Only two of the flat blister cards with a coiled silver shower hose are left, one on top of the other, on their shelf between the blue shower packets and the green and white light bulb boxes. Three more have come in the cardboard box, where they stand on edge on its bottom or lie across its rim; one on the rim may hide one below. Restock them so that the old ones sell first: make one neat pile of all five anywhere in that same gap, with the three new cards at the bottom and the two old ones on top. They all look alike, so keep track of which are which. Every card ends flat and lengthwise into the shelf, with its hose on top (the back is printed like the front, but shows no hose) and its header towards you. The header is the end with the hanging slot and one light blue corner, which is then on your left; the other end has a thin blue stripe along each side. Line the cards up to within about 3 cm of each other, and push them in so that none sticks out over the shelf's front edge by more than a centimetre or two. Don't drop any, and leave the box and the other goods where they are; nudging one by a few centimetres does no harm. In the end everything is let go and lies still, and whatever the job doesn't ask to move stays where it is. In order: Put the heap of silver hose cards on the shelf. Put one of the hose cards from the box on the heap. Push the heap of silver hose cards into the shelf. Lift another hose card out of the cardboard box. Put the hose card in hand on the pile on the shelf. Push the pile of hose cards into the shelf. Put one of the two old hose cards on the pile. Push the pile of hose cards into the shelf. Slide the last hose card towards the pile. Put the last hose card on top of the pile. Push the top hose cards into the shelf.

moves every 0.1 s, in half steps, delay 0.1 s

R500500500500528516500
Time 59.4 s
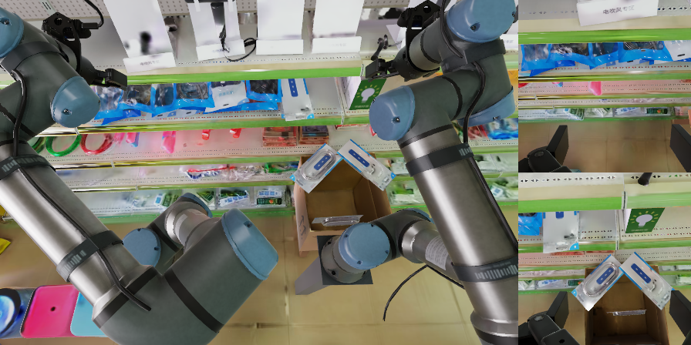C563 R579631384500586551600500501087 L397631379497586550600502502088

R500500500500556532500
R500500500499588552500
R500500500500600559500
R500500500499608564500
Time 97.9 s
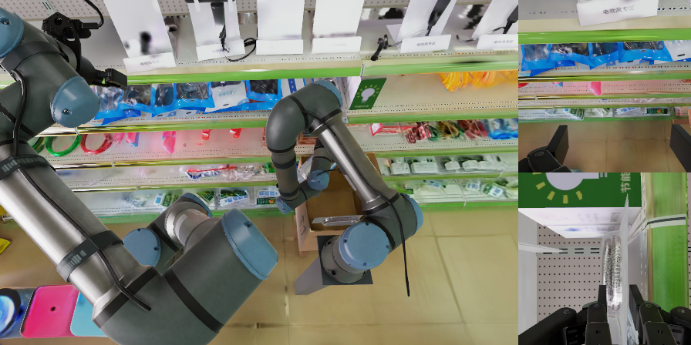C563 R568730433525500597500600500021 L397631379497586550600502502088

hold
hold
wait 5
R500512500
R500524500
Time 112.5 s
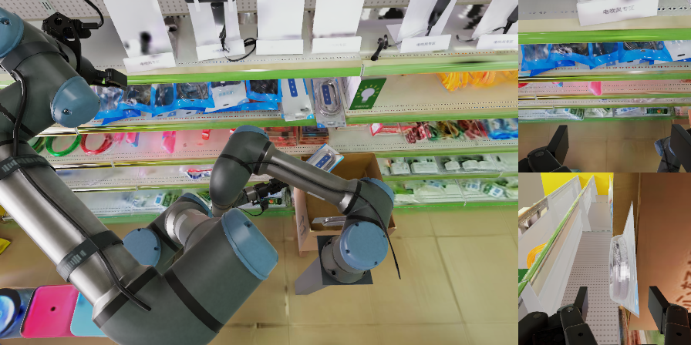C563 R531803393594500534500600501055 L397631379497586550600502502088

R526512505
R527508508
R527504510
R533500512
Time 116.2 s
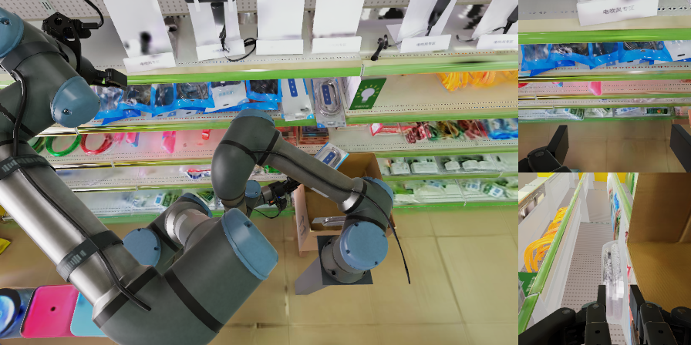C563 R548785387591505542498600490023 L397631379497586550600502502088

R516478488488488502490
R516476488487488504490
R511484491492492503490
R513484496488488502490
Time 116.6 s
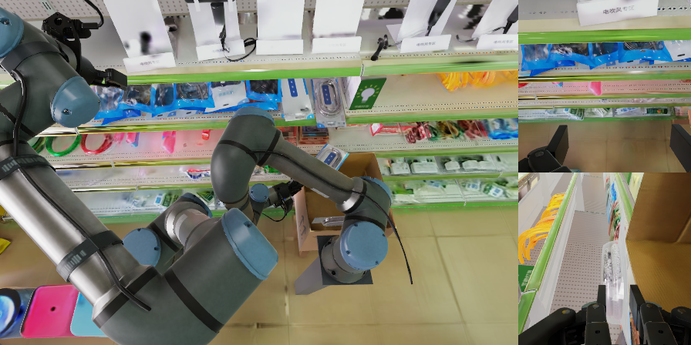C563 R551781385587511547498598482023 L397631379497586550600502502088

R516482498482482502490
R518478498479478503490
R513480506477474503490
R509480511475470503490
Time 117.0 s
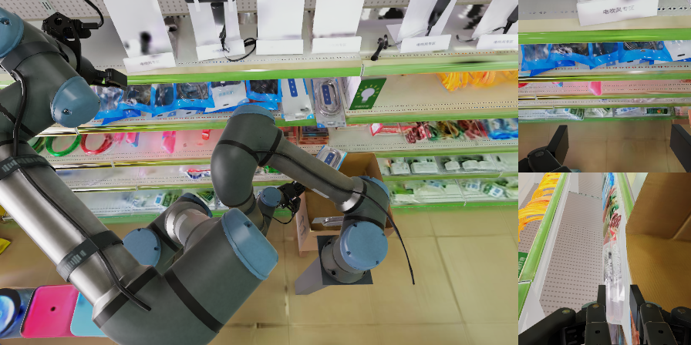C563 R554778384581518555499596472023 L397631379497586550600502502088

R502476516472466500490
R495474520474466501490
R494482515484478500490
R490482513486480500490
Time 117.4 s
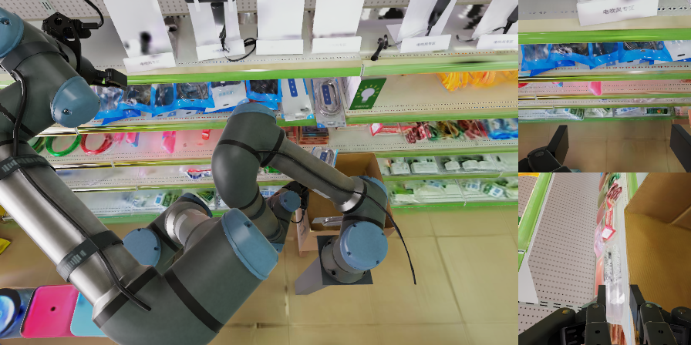C563 R554774387570527566504590458023 L397631379497586550600502502088

R484482514488480500490
R480476515484474500490
R478478515486478500490
R476478511486480502490
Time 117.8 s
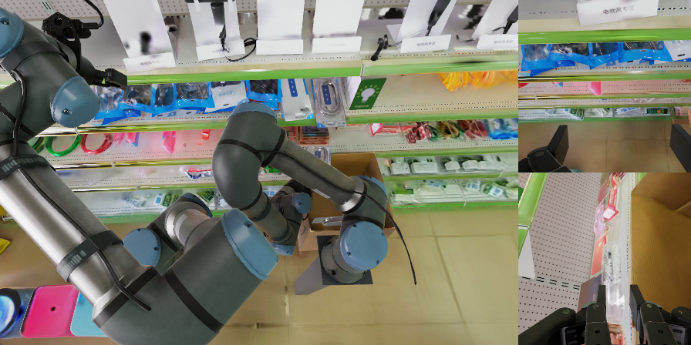C563 R552771389561534572511586451023 L397631379497586550600502502088

R474480511488480502490
R477480509490482503490
R473484508489482505490
R471486504489484507490
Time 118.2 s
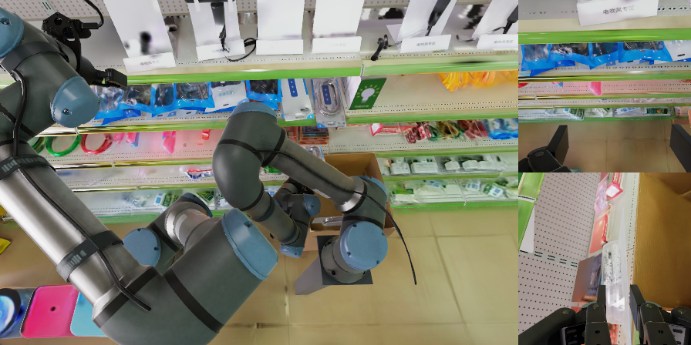C563 R547767391550542576517582445023 L397631379497586550600502502088

R469488502489484507490
R471490502489486505490
R477492503491488505490
R476494501491488507490
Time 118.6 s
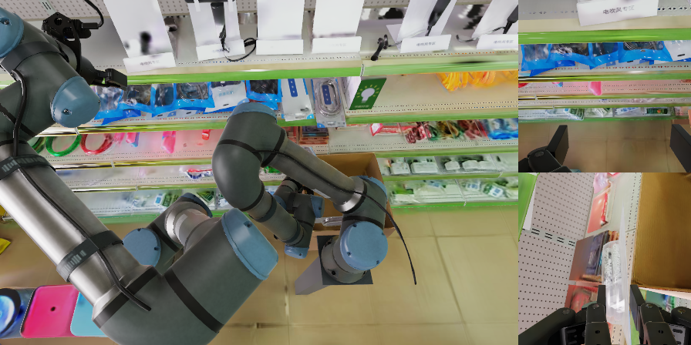C563 R541765392540549577519578441023 L397631379497586550600502502088

R474494499493488507490
R468494498493488507490
R468494498493488507490
R468494498491488509490
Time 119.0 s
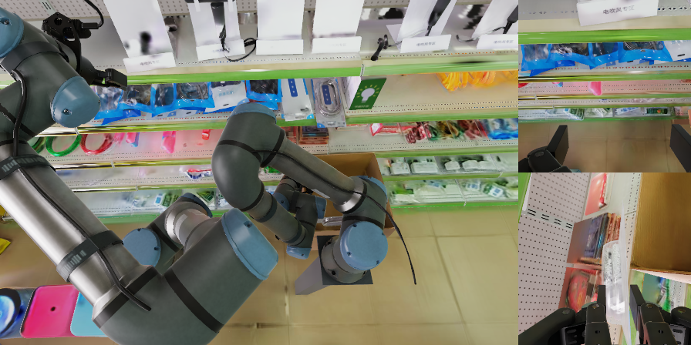C563 R536764392532554578520576438023 L397631379497586550600502502088

R480496497493492507490
R480496497495492505490
R474494497497490508490
R466494497495486509490
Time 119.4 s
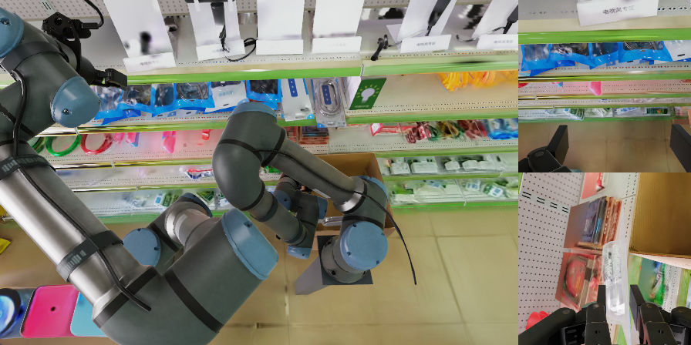C563 R531764391525559577520575437023 L397631379497586550600502502088

R468494496495488509490
R470496496493488507490
R474496497495490507490
R472494498497490508490
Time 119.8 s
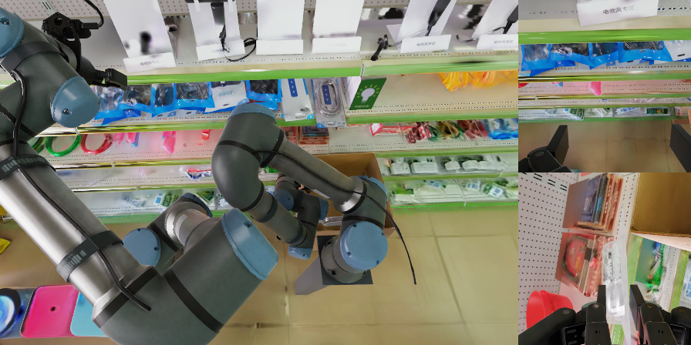C563 R525763390515563576521573435023 L397631379497586550600502502088

R472492498497490508490
R468492496497488508490
R466490495497488510490
R466490495497488510490
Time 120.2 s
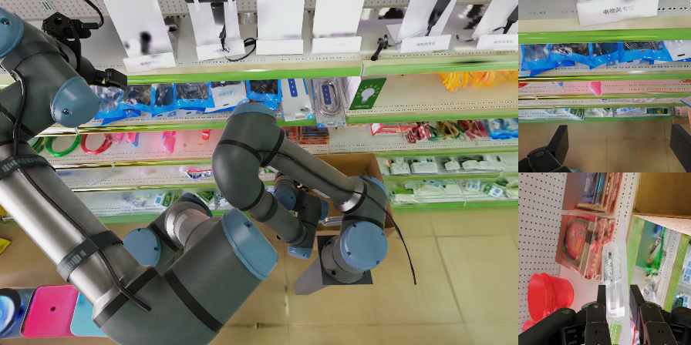C563 R520762390507565576522573435023 L397631379497586550600502502088

R470492496497488508490
R470490498499488508490
R468488498499488510490
R468488496499488510490
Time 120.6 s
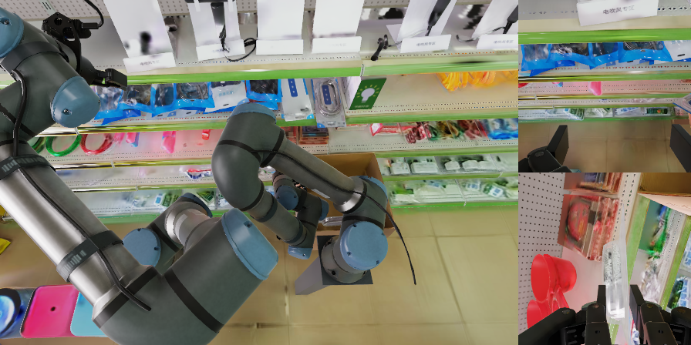C563 R514760389497566575523573436023 L397631379497586550600502502088

R468486496499488510490
R468486496501490508490
R468486496499488508490
R480490497499492506490
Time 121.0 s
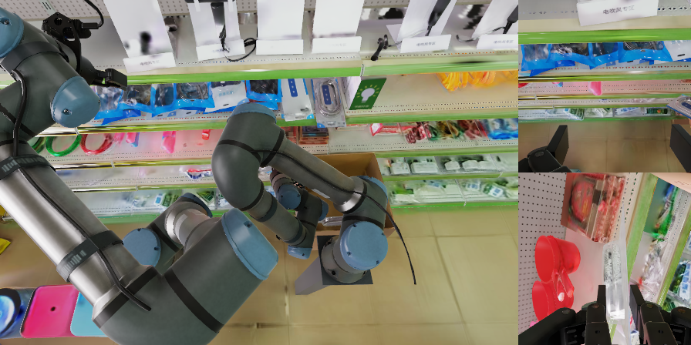C563 R508758388488567574524574437023 L397631379497586550600502502088

R480488499501492506490
R478486497503492508490
R470482496503488510490
R470484496501488510490
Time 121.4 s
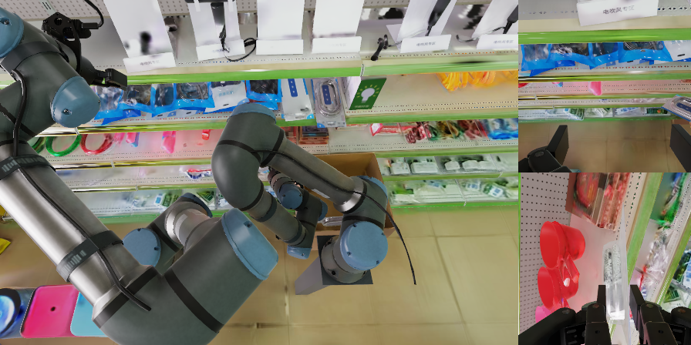C563 R504756388480565573524575439023 L397631379497586550600502502088

R472484496501488508490
R472482496503488508490
R472478496505488509490
R472478496505490509490
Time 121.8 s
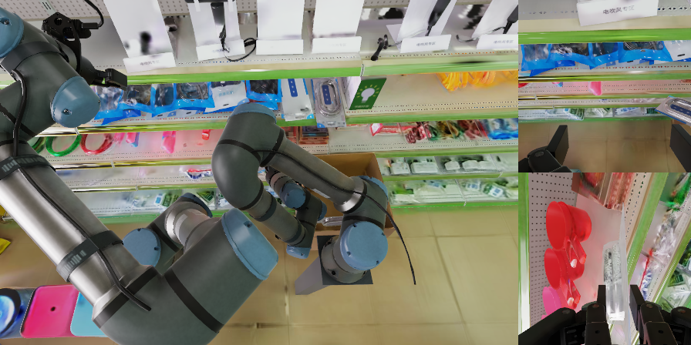C563 R499753387471563572525577442023 L397631379497586550600502502088

R474478497503490508490
R474478497505488509490
R474474497505488511490
R476478497505488509490
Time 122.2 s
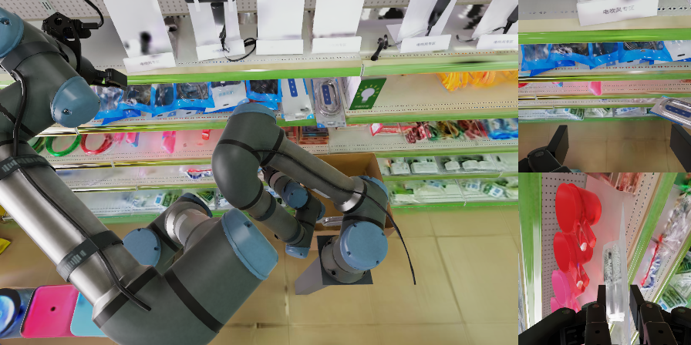C563 R494749386463560571524580446023 L397631379497586550600502502088

R478476497505490509490
R480472499507490509490
R480470497509490511490
R480472497509490509490
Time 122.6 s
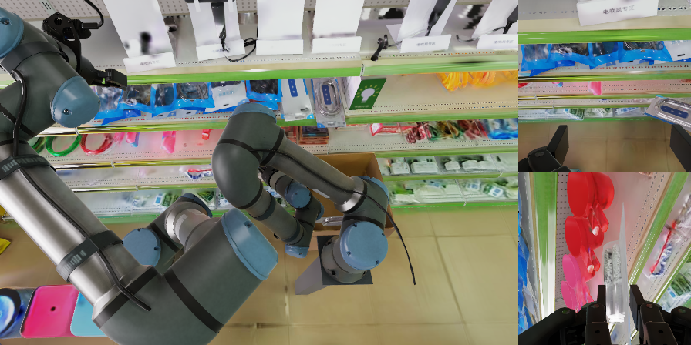C563 R490744385454555570523584450023 L397631379497586550600502502088

R480474497509490509490
R482476498505490509490
R486474498507492509490
R490470501509492509490
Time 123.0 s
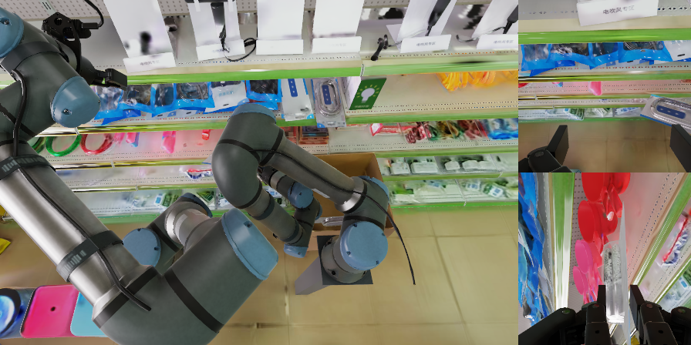C563 R487740385448549570522587455023 L397631379497586550600502502088

R488466500513492510490
R490466501513492510490
R490468501511492510490
R492476501509494507490
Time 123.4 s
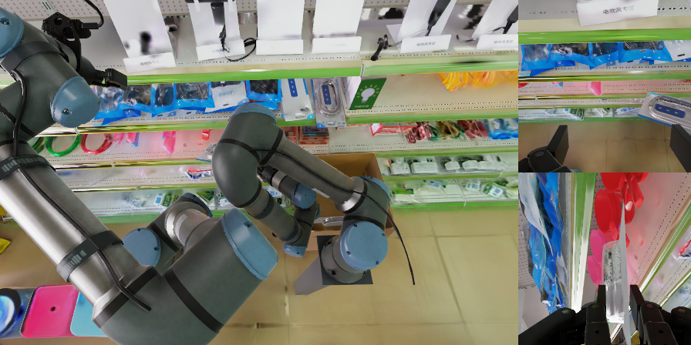C563 R485735385442541570519591462023 L397631379497586550600502502088

R498476502509496507490
R502470502513496508490
R503466504515496508490
R503466504515496508490
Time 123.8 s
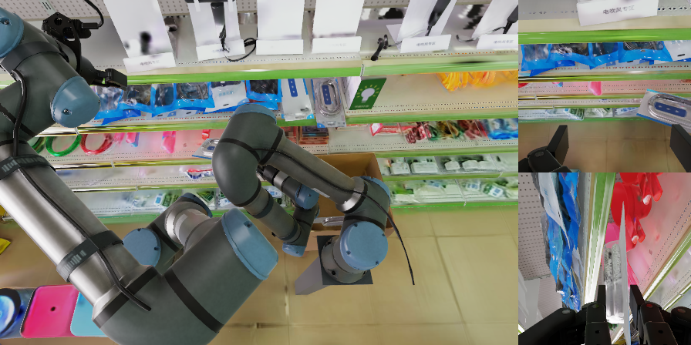C563 R484729385437532570515594470023 L397631379497586550600502502088

R503466504513496510490
R503476504509498507490
R502488502
hold
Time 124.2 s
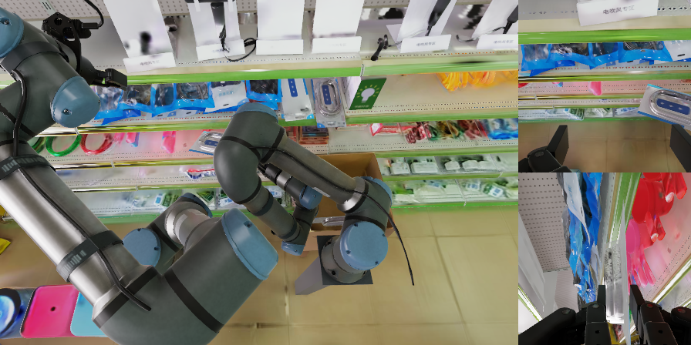C563 R485724386434524571511597477023 L397631379497586550600502502088

hold
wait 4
R506490503506500503490
R513480506511500506490
R517474508513502506490
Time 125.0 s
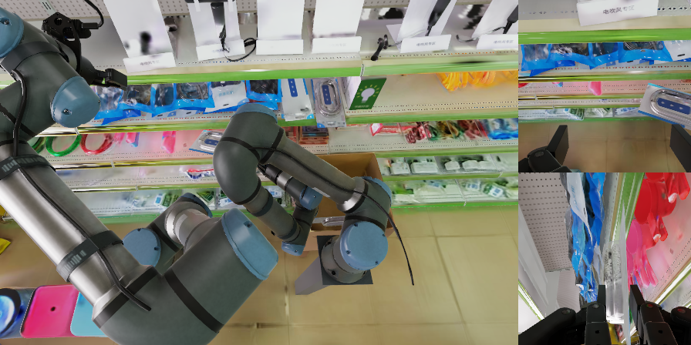C563 R485722386434522572510597479023 L397631379497586550600502502088

R517474508513502506490
R517472510513502506490
R515476508513502506490
R517480508511504506490
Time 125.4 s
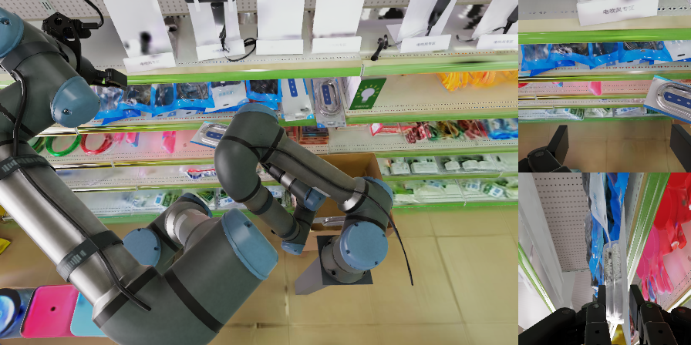C563 R488718387434514574506599487023 L397631379497586550600502502088

R521482509511506506490
R525482511511506506490
R527482512511506506490
R527484512512506504490
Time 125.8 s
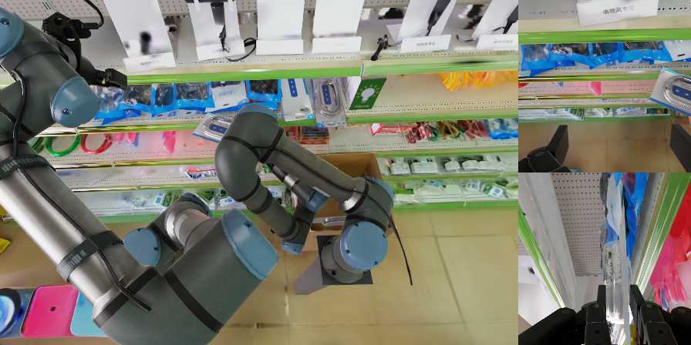C563 R492714389436506576502600494023 L397631379497586550600502502088

R527482512512506504490
R521486509510506503490
R523488509507506505490
R525492509506508503490
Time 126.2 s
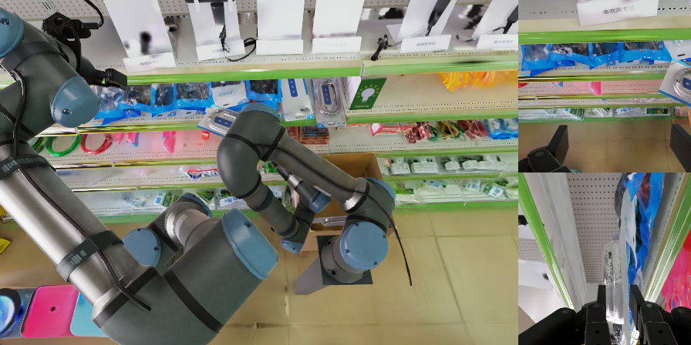C563 R497711391439498579499600502023 L397631379497586550600502502088

R531490512508508503490
R531490512508508503490
R531490512508508503490
R529492510508510503490
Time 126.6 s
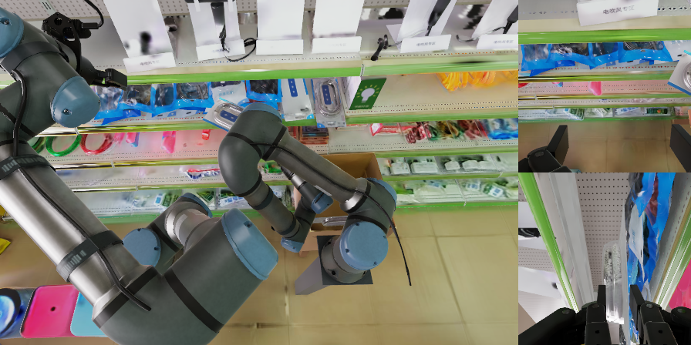C563 R502709393443494582498600506023 L397631379497586550600502502088

R529492510508510503490
R523494509506508503490
R525494509504506503490
R527496510504508503490
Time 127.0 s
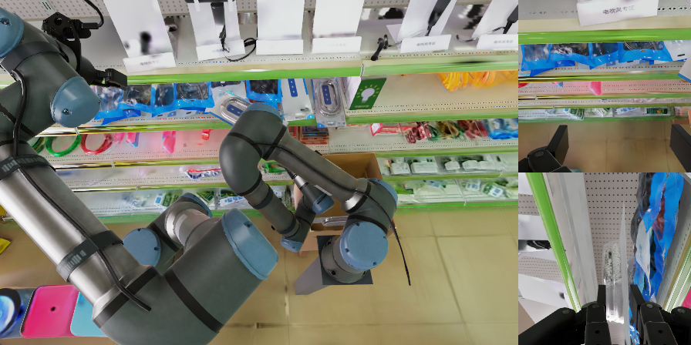C563 R507707395448489585496599511023 L397631379497586550600502502088

R533498512506510503490
R531498512506512501490
R531498512504510501490
R531498510504510503490
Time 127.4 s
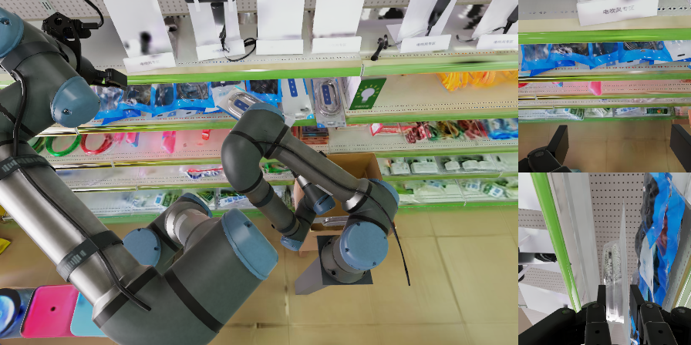C563 R512707396453486587496599514023 L397631379497586550600502502088

R531498510504510503490
R531498510504510503490
R531500512502510500490
R531502512502512502490
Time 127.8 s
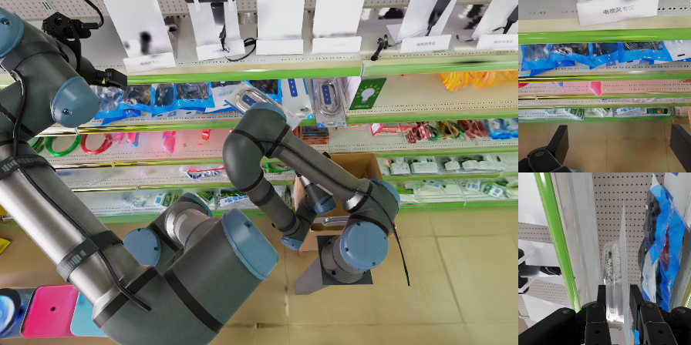C563 R519706398459483590495599516023 L397631379497586550600502502088

R531502512502512502490
R531502510502512502490
R531504512502510500490
R531504512502512500490
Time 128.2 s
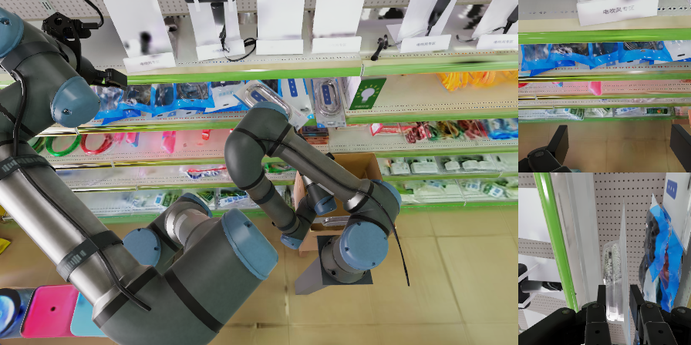C563 R525706401466482592496598518023 L397631379497586550600502502088

R533504512502512502490
R529502510502510502490
R529504510500510502490
R529506510500512502490
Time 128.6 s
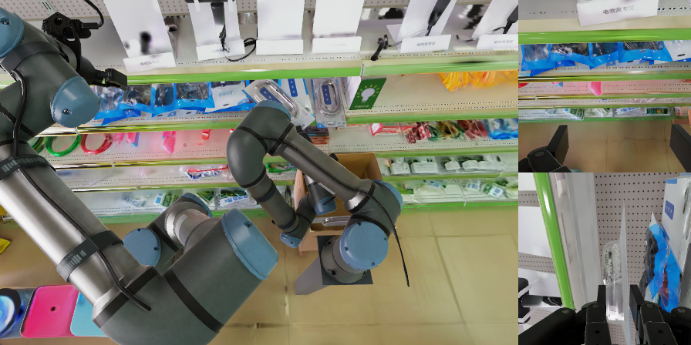C563 R530707403473481594496598519023 L397631379497586550600502502088

R531506512498512502490
R531506512498512502490
R531506512498512500490
R531506510500512502490
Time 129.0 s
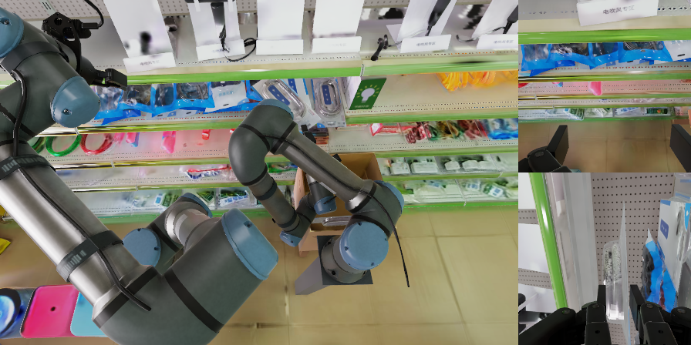C563 R536708405481482596496598518023 L397631379497586550600502502088

R531506512500512502490
R523504509500510502490
R523506509498510500490
R523506509498510500490
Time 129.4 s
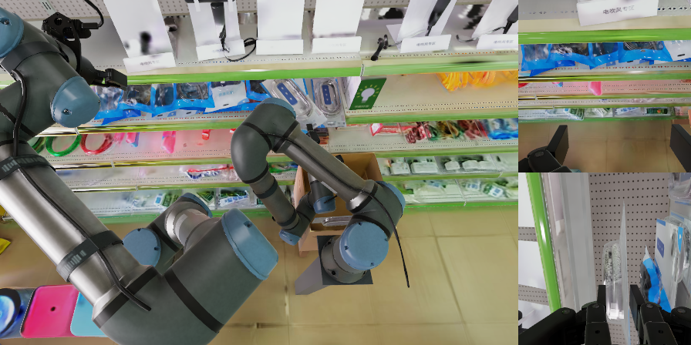C563 R541709406487482597497598518023 L397631379497586550600502502088

R529508512496512501490
R529508512496514501490
R531508512498514502490
R531508512498514502490
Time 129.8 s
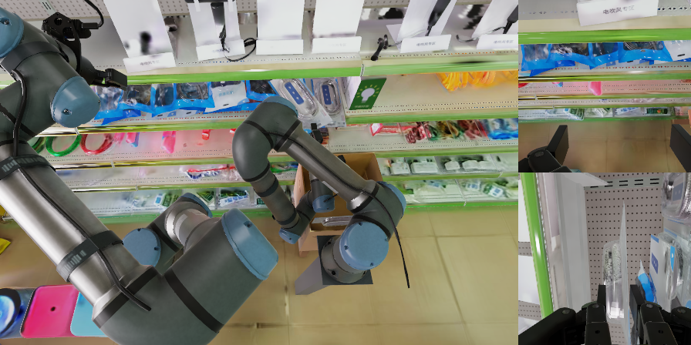C563 R546711408495484599498599516023 L397631379497586550600502502088

R523506511498510502490
R523506511496512501490
R525506511496514501490
R531508512496516501490
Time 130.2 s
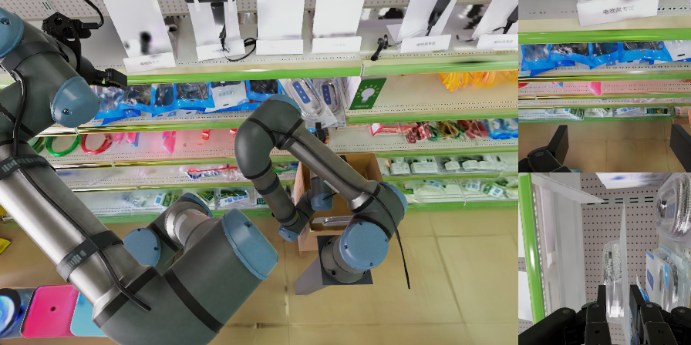C563 R551712410503486599499599514023 L397631379497586550600502502088

R530508514496514501490
R530508514496514501490
R523504511496512501490
R523504509496514501490
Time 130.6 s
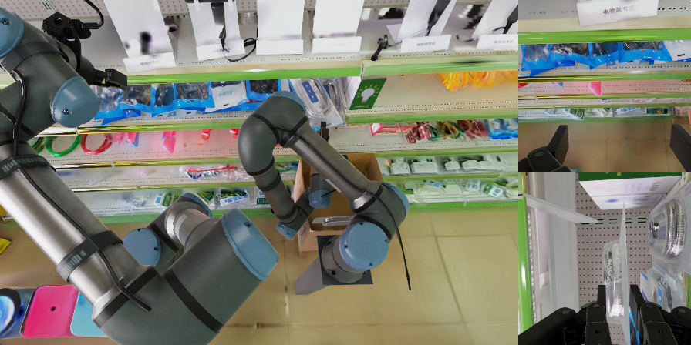C563 R556714412512489599499599511023 L397631379497586550600502502088

R525504511494516501490
R530506514494520501490
R530504514494520501490
R523504511496516501490
